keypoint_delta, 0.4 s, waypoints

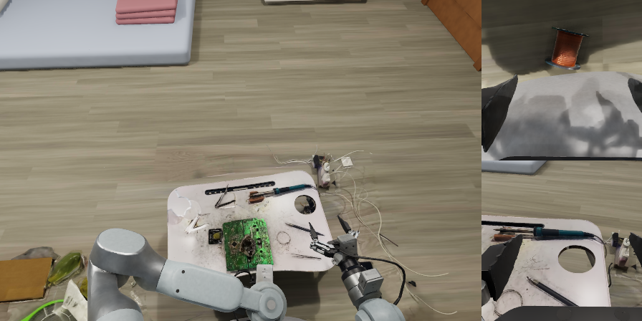R 261 801 300, -21 26 94, 97 -2 23, 92. L 64 987 90, 2 99 10, 100 -1 -7, 92. Camera 1219, 0 84 55, 100 0 0

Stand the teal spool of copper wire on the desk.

L502655505500500494502497517
